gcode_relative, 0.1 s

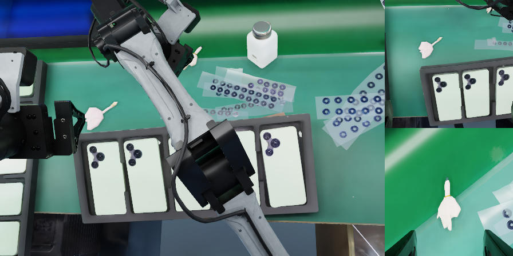R 495 71 88, 41 -28 -87, -62 -79 -4, 55. L 273 212 317, 46 -1 -89, -1 -100 1, 98. Camera 130 -74 770, 27 15 -95, 3 -99 -15

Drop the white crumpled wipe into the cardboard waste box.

T1 G91 G1 X2.6 Y-0.9 Z-14.2 A0.0 B0.0 C0.0 S54.3
